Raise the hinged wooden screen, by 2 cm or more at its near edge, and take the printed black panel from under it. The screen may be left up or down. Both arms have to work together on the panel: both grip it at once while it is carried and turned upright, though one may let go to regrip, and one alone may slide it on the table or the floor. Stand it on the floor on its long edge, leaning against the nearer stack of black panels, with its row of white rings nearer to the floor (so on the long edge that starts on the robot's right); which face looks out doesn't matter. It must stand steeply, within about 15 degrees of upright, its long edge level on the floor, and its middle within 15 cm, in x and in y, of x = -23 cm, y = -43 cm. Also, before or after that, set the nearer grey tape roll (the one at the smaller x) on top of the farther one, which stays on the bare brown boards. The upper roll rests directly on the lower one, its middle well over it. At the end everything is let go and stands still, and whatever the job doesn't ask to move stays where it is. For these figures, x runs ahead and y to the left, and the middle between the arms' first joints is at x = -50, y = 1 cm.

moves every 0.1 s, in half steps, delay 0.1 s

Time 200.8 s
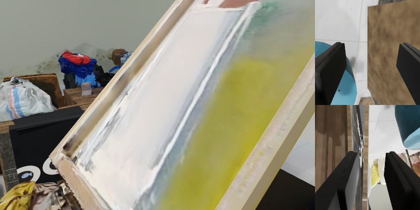C520 R561739877447561441564483425023e571628901 L464696707479595522438469572046e519601629

hold
hold
hold
hold
hold
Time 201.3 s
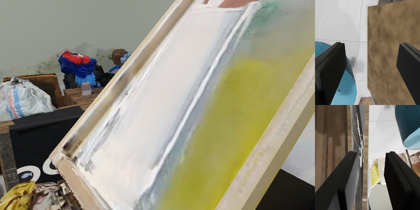C520 R561739877447561441564483425023e571628901 L464696707479595522438469572046e519601629

hold
hold
hold
hold
hold
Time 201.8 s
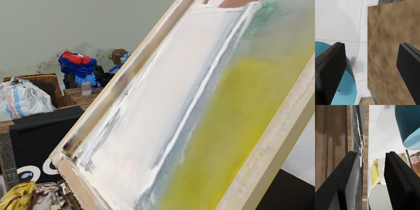C520 R561739877447561441564483425023e571628901 L464696707479595522438469572046e519601629

done
